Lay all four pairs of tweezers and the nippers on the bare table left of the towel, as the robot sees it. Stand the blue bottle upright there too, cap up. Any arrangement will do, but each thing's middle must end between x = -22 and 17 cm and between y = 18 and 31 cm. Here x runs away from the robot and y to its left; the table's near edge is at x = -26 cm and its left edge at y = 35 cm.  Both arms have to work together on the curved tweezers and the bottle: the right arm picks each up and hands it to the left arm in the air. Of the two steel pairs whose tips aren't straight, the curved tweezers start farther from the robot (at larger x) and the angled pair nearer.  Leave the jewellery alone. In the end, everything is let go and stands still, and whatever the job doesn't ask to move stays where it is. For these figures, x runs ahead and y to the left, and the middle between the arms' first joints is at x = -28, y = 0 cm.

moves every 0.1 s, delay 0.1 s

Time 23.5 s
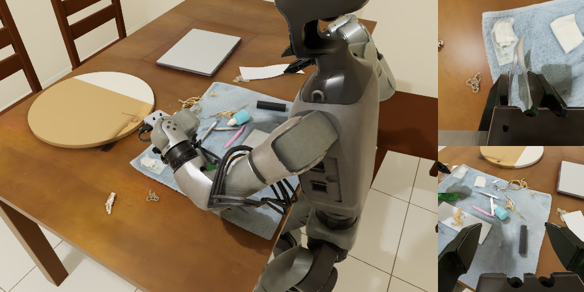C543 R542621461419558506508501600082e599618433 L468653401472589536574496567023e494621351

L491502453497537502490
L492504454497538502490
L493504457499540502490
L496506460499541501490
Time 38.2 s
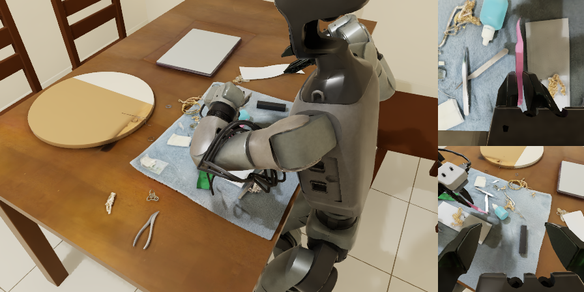C543 R542621461419558506508501600082e599618433 L511655429527588539581501442009e495616371

L501496501
L501496502
L501497501
L500498501
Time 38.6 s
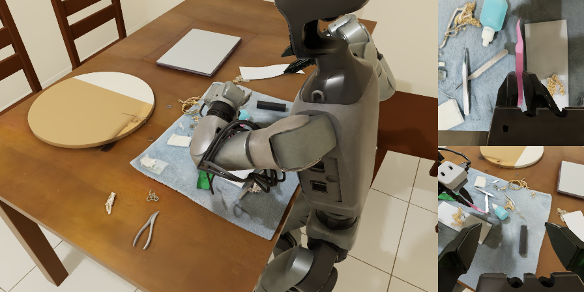C543 R542621461419558506508501600082e599618433 L511655429527588539581501442009e494615372

hold
hold
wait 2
L494500487500499500492
L488500473500497500492
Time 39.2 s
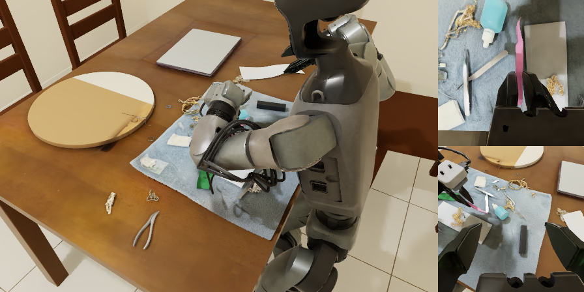C543 R542621461419558506508501600082e599618433 L510654429528588539581501442009e494615370

L481500454500495499492
L479498444501494499492
L476497437501494500492
L478495437502495500492
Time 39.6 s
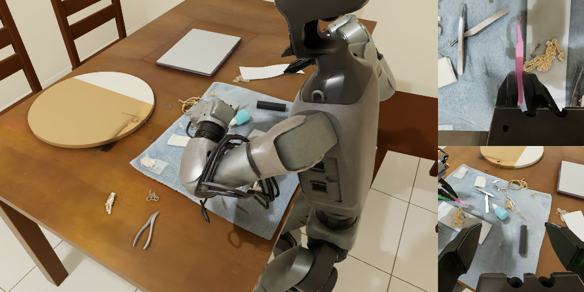C543 R542621461419558506508501600082e599618433 L501655411524588540586499449009e491616353

L477494437502495500492
L476494438503495500492
L474493440504495500492
L472493440504495501492
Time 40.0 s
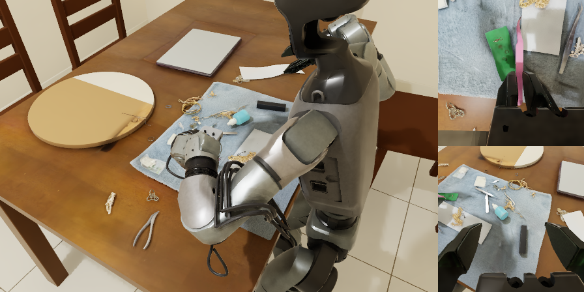C543 R542621461419558506508501600082e599618433 L492656385521589541591498458009e495610327

L468492442505494502492
L467492443505494502492e525468475
L467498450505495503492e518487485
L467504454504496504492
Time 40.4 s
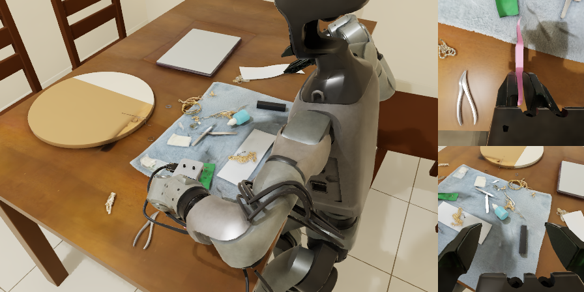C543 R542621461419558506508501600082e599618433 L484656362520588544594496467009e505598313

L472513463502498505492
L483524468
L493526478
L500524482496500498492
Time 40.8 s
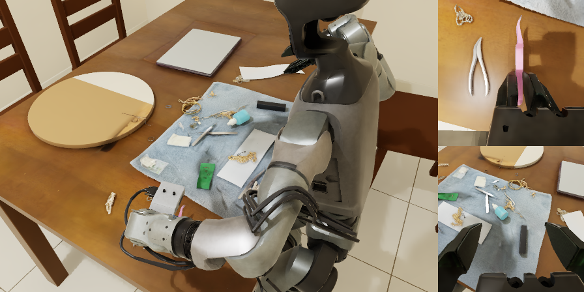C543 R542621461419558506508501600082e599618433 L474660352514585551595503470009e508602312

L503517487495500498492
L504513490496500498492
L504508492497500499514
L503506493497499499512
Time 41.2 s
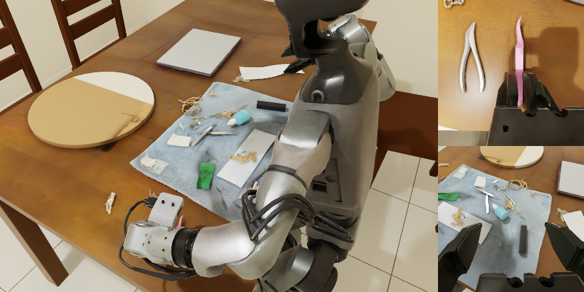C543 R542621461419558506508501600082e599618433 L474665350514586549595502469010e508606313

L503504493497499499509
L503504493497500498500
L503504493
L503504493
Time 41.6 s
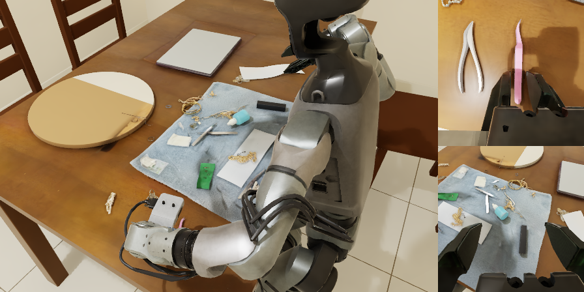C543 R542621461419558506508501600082e599618433 L474665350514586549595501469020e508606313

L503503495
L501502497
L500501498
hold
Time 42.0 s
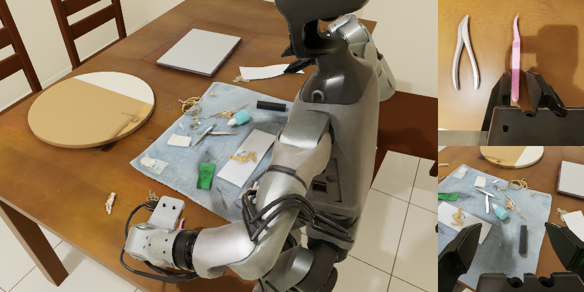C543 R542621461419558506508501600082e599618433 L475666349515587547595500469020e508606313

hold
hold
R493511499501494496494 L501492502501499500500
R485522497502487493494 L502485504501498499500
R475539496504478488483 L504473514504495496500
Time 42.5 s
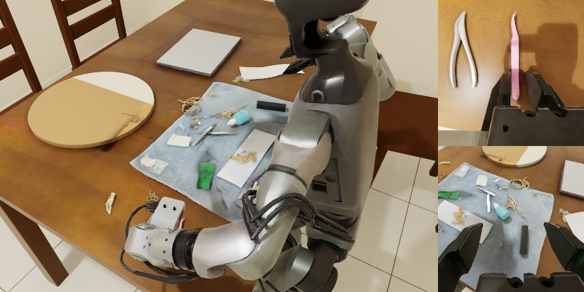C543 R541623461420560502503501600078e599617434 L475665348516588545595498469020e508605312

R468549495506473485486e492487522 L505466523507492493500
R464553493506468482481e483482533 L506461536510488489505
R463552490505466482487 L505460545512485486505
R465542490504468483494 L501460554512484484514
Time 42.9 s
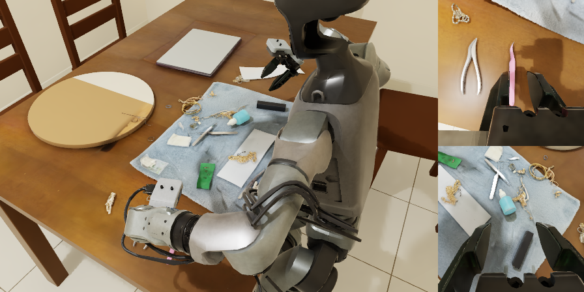C543 R529638459435574482470496595055e594613442 L477654355519583553597491478023e507599312

R472537493505472482500 L498462556511484482512
R483526495504480485500 L499467556510484480518
R491518496502486489500 L501473553508484478512
R498510499501493494500e489490508 L500477547506485480517
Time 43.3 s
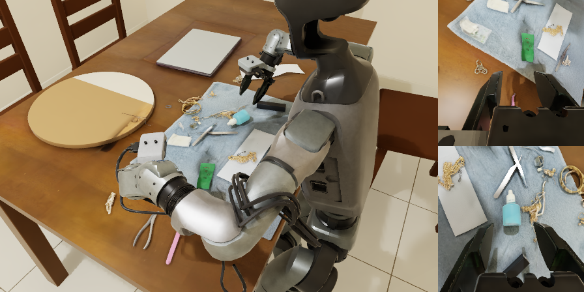C543 R519648457457584469441500581052e581610452 L474639377521569569597477493043e500601318

R498502501502497498500e496489506 L499479541505487482512
R498499500 L499486528503490486507
R495496498 L499489520503493490500
R495494500 L500495510501496495500
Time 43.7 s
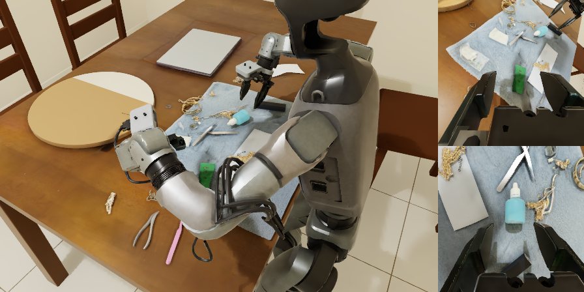C543 R520651457463587468438502578052e579608454 L473632391522561576592460505058e493605327

R495494501 L501496506
R496495501 L501496503
R497497501 L501495504
R498498501 L501495504
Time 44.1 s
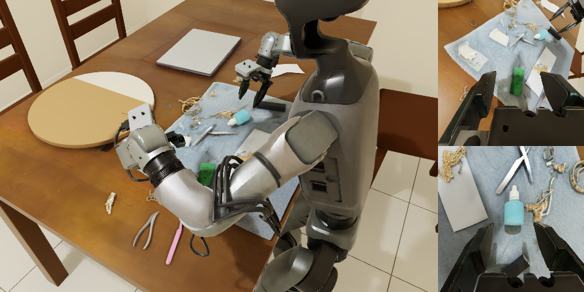C543 R519650456462587468437501578052e579607454 L473632392522561576590457508058e492606329

R499498500 L501495504
L501496503
L500497502
hold
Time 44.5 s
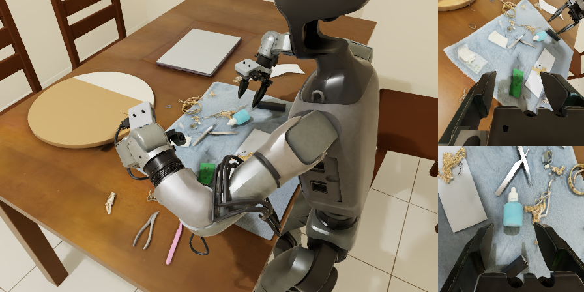C543 R518650456461587468437500578052e579607454 L473631393522560577590458507058e492606329

hold
hold
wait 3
R498508499502500496500
R495514497505501492500
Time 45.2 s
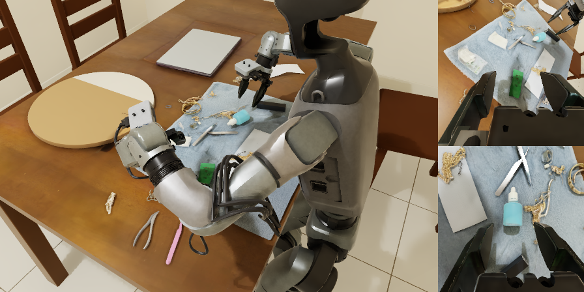C543 R518650456461587468437500578052e578607454 L473630393522559577590458506058e492606329

R494524495508501489500
R496531495509501488500
R499530497507500491500
R501527500505500494500
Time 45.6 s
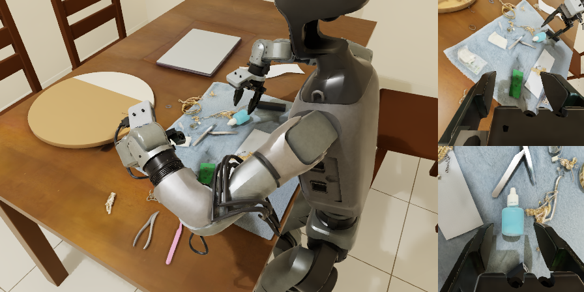C543 R515656454470592475438501579052e573609454 L473630393522559577590458506058e492606329

R502520502503501497500
R500513501
R500507501501499499469
R501505500501499499469
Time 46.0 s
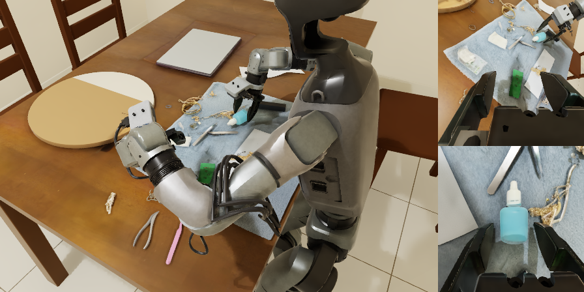C543 R516662455473594478439501580045e571612453 L473630393522559577590458506058e492606329

R500503500501499499482
R500503500501499499486
R500503499501499499486
R500503499501499499486
